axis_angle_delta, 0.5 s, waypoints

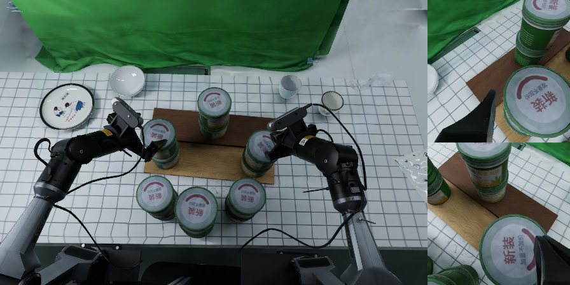R 324 -192 234, 52 37 -77, 57 -82 0, 0. L 326 142 234, 55 -51 -66, -69 -73 -1, 99. Camera 12 -29 938, 38 0 -93, 4 -100 2

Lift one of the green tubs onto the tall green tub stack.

right position: 9.0 6.7 0.1; rotation: 0.04 -0.02 1.00 22.6
left position: 7.7 -9.4 0.2; rotation: -0.22 -0.10 -0.97 22.4
